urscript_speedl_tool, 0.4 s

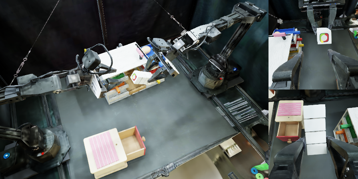R 52 578 491, -74 59 -33, -38 4 92, 36. L -65 540 463, 82 34 46, 47 4 -88, 50. Camera 889, 0 80 59, 100 0 0

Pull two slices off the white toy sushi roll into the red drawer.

speedl(in_tool([0.000, 0.000, 0.000, 0.00, 0.00, 0.00]), a=5) # right
rq_move(147) # right
speedl(in_tool([0.017, 0.024, 0.014, -0.08, -0.16, -0.01]), a=5) # left
rq_move(64) # left
